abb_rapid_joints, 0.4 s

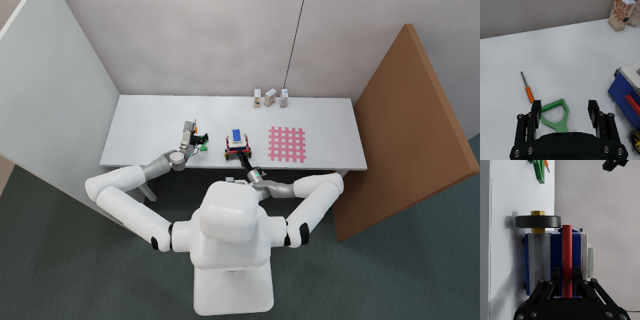R joints 69 45 -120 -112 6 44 -48, 478 -49 67, 91 42 -8, 8 1 100, 17. L joints -101 55 122 -112 -103 -3 33, 555 152 138, 86 -28 -43, -31 -95 0, 61. Camera -180 -25 1245, 46 -2 -89, -3 -100 1
T_ROB_R: MoveAbsJ [68.9,45.4,-120.2,-111.8,6.3,43.7,-48.0], vmax, fine, tool0;
T_ROB_R: g_MoveTo 17.4;
T_ROB_L: MoveAbsJ [-100.5,54.8,121.9,-112.1,-103.2,-3.1,32.6], vmax, fine, tool0;
T_ROB_L: g_MoveTo 61.2;

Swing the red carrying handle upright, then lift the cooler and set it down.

T_ROB_R: MoveAbsJ [75.1,47.9,-119.4,-117.2,10.0,43.5,-38.7], vmax, fine, tool0;
T_ROB_R: g_MoveTo 16.8;
T_ROB_L: g_MoveTo 61.9;
